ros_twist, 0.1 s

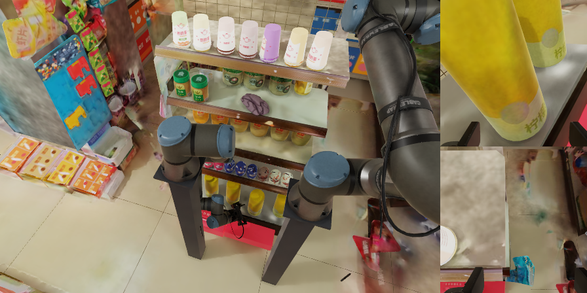R 372 -313 1273, 48 -2 -88, 1 -100 3, 88. L 275 -9 84, 66 -56 -49, -74 -60 -31, 88. Camera -538 -90 1732, 60 20 -77, 31 -95 0

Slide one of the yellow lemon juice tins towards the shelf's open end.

right_twist: {linear: {x: 0.000, y: 0.000, z: 0.000}, angular: {x: 0.00, y: 0.00, z: 0.00}}
right_gripper: {position: 0.088}
left_twist: {linear: {x: 0.048, y: -0.012, z: 0.004}, angular: {x: 0.00, y: 0.00, z: 0.00}}
left_gripper: {position: 0.088}
